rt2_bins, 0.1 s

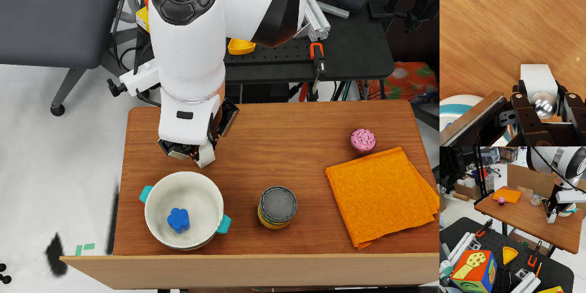R 549 -104 44, 0 0 -100, -60 80 0, 31. Camera 853 -56 645, -46 -2 -89, -2 100 -2

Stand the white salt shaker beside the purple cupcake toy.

0 126 131 137 128 128 127 254
